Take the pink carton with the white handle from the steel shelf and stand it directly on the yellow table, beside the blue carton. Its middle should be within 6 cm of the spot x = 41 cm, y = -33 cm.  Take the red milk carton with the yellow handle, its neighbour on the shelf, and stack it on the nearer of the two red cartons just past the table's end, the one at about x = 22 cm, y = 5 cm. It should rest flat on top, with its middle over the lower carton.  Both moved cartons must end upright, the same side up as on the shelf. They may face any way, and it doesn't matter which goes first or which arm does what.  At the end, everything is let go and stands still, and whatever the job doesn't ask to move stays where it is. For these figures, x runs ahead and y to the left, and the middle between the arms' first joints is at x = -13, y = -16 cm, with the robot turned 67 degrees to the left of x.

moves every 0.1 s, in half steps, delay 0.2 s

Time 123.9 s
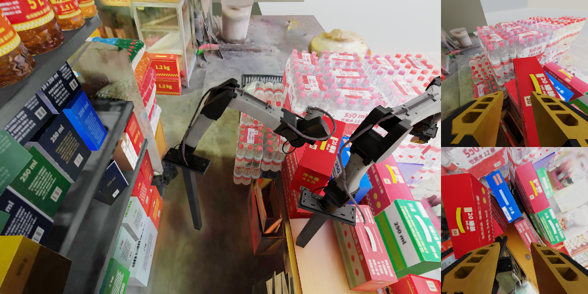C548 R665657394517595527585500447045 L592669423554540574580503440040

done
